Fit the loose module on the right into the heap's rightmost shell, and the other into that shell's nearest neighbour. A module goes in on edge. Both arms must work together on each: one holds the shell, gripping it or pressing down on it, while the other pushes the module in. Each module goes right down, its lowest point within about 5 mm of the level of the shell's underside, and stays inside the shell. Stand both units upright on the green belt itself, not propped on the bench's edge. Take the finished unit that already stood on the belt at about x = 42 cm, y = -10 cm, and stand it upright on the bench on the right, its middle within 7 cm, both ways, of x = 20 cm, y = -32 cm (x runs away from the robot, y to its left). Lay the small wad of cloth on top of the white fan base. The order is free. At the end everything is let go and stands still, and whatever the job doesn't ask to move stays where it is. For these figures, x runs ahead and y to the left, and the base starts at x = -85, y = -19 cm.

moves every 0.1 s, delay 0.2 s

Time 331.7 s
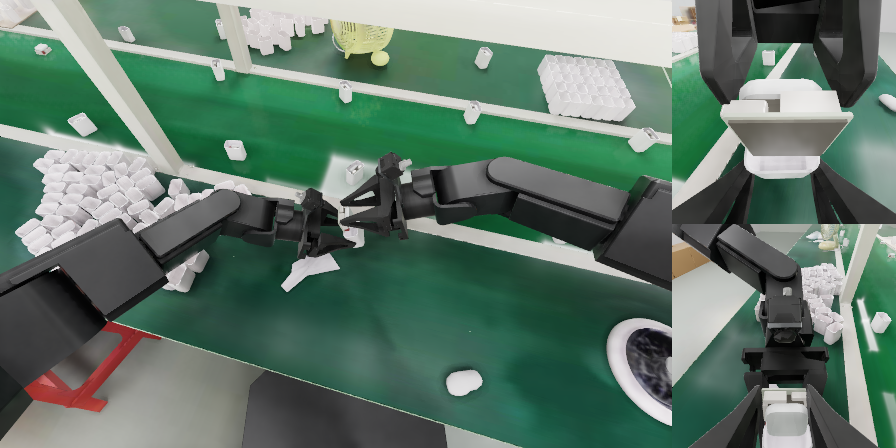C560 R501606316406534502501499600034e609564281 L508626316597526499498500400042e409581274

R502506500
R501503500
hold
hold
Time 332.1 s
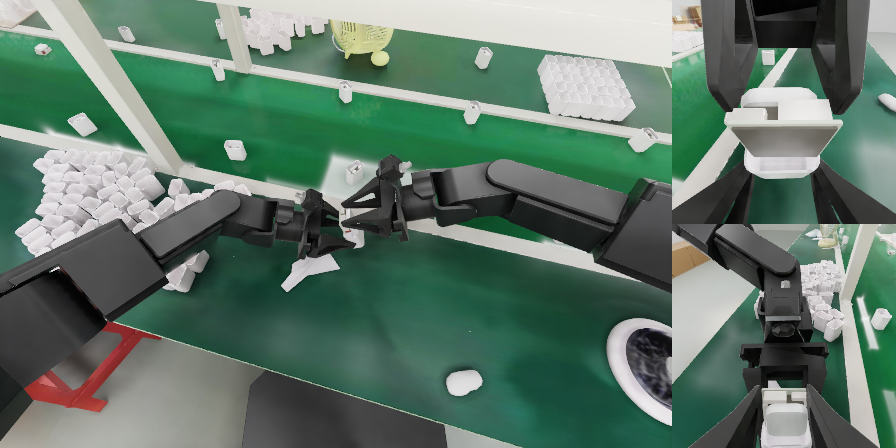C560 R501608316406535502502499600034e609564281 L508626316597526499498500400042e409581274

hold
R499503499
R497504499
R498505499
R498505499
R500504500
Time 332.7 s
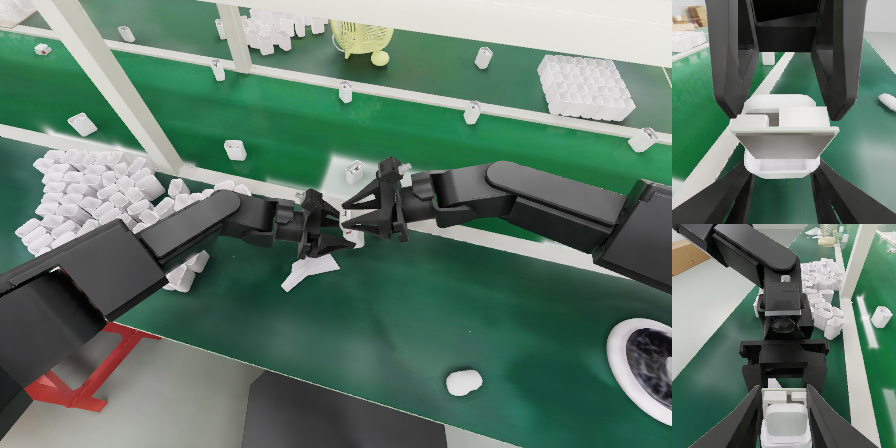C560 R502609316406535502502499600034e609565281 L508626316597526499498500400042e409581274

R499502499
R498501499
R498500498
R498500499
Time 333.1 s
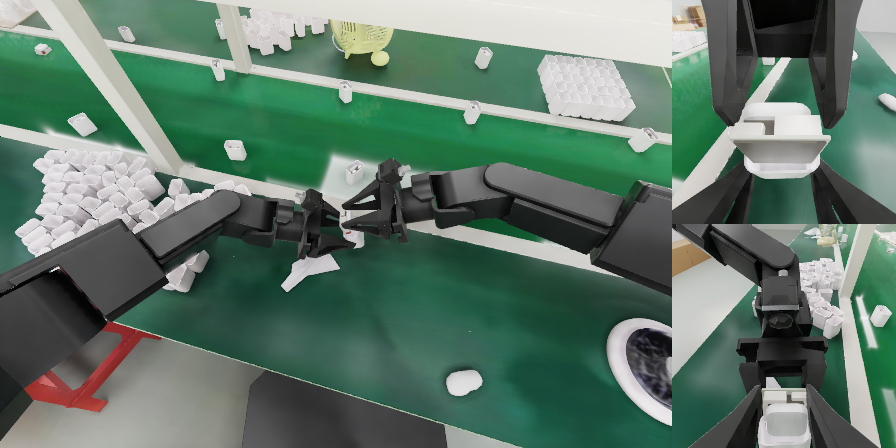C560 R501610316406535503503499600034e609565281 L508626316597526499498500400042e409581274

R498500498
R498500499
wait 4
R501502500
R502503500
R503506500
R504507500
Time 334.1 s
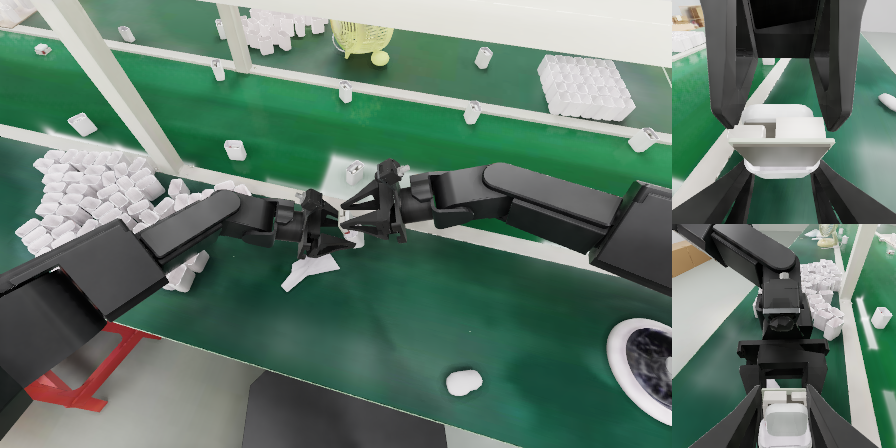C560 R501609316406534502502499600034e608565281 L508626316597526499498500400042e409581274

R504509500
R504510500
R503507500
R503507500
